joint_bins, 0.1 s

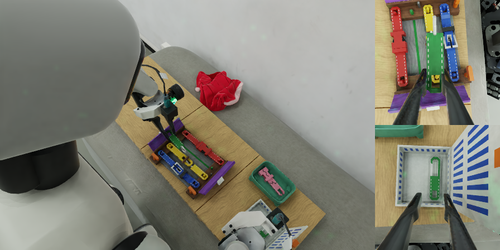R joints 19 -30 -5 -35 26 -21 64, 220 -254 120, 59 -10 -80, -16 -99 1, 27. L joints -89 37 -126 5 -59 -30 -2, 263 68 130, -8 -63 -78, -99 12 0, 17. Camera 22 -224 755, 40 38 -84, 69 -73 0

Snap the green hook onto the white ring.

128 128 128 128 128 129 128 162 128 128 128 128 128 128 128 0
